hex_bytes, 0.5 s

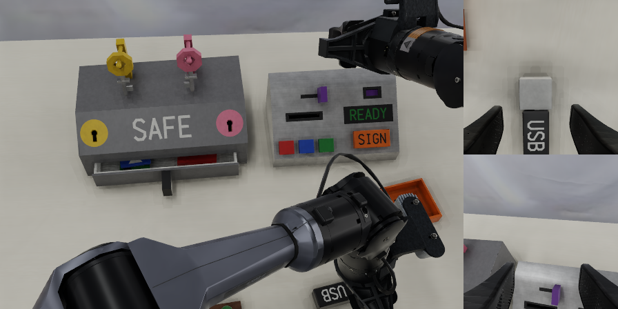R 159 479 496, -30 55 78, 95 19 23, 49. L 173 669 241, 20 98 6, 25 1 -97, 53. Camera 729, 0 84 55, 100 0 0

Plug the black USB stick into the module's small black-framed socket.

8008008008008008008077F880193B7F17D47FB75D
